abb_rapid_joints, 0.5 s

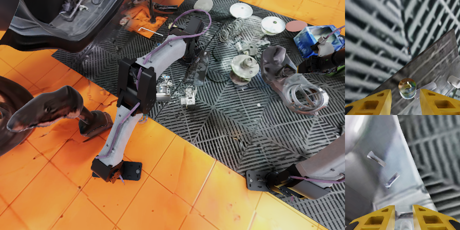R joints -24 134 113 -51 -8 -23, 491 -500 59, 33 0 -94, 1 -100 0, 17. L joints -28 152 137 -45 -3 -80, 554 22 32, 46 -20 -87, 68 -56 48, 28. Camera 75 68 565, 30 5 -95, 7 -100 -3
T_ROB_R: MoveAbsJ [-23.7,133.9,112.8,-51.2,-7.8,-22.8], vmax, fine, tool0;
T_ROB_R: g_MoveTo 16.9;
T_ROB_L: MoveAbsJ [-28.0,152.5,137.1,-44.9,-2.5,-79.9], vmax, fine, tool0;
T_ROB_L: g_MoveTo 27.8;

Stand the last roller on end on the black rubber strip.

T_ROB_R: MoveAbsJ [-23.9,136.2,111.9,-48.6,-7.7,-22.8], vmax, fine, tool0;
T_ROB_R: g_MoveTo 0.0;
T_ROB_L: MoveAbsJ [-28.1,155.8,141.0,-45.1,-2.7,-80.0], vmax, fine, tool0;
T_ROB_L: g_MoveTo 26.9;
